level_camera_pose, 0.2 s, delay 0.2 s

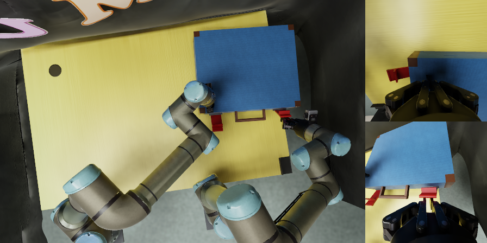R 456 1276 58, -30 89 34, 95 29 8, 14. L 134 1268 147, 30 95 3, -8 0 100, 1. Camera 1379, 0 100 4, 100 0 0
R614819264470589534595529508014 L533817287530595503492500600001

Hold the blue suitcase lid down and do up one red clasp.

R613816273470594513595530507013
